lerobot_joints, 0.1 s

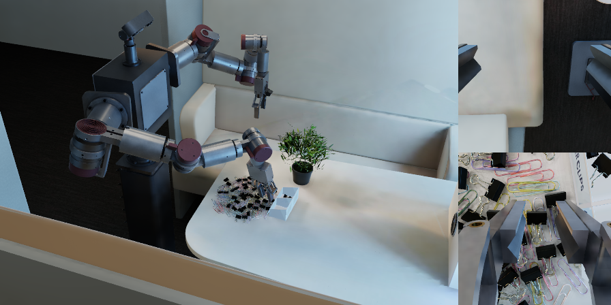R joints -15 92 40 -31 60 76 -34, 485 -11 32, 10 30 -95, 96 -28 1, 26. L joints 36 48 -65 -114 -80 130 -68, 311 463 109, -1 -1 -100, -2 -100 1, 82. Camera 858 -1477 1267, -28 78 -56, 94 34 0
{"right_j1.pos": -15.5, "right_j2.pos": 92.1, "right_j3.pos": 39.5, "right_j4.pos": -30.6, "right_j5.pos": 60.5, "right_j6.pos": 76.0, "right_j7.pos": -33.7, "right_grip.pos": 32, "left_j1.pos": 36.2, "left_j2.pos": 47.6, "left_j3.pos": -65.2, "left_j4.pos": -114.5, "left_j5.pos": -80.3, "left_j6.pos": 129.9, "left_j7.pos": -68.3, "left_grip.pos": 99}

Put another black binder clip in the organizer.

{"right_j1.pos": -16.5, "right_j2.pos": 92.1, "right_j3.pos": 39.5, "right_j4.pos": -30.3, "right_j5.pos": 60.4, "right_j6.pos": 74.9, "right_j7.pos": -34.3, "right_grip.pos": 32, "left_j1.pos": 36.1, "left_j2.pos": 47.9, "left_j3.pos": -64.8, "left_j4.pos": -114.5, "left_j5.pos": -80.0, "left_j6.pos": 129.8, "left_j7.pos": -68.5, "left_grip.pos": 99}
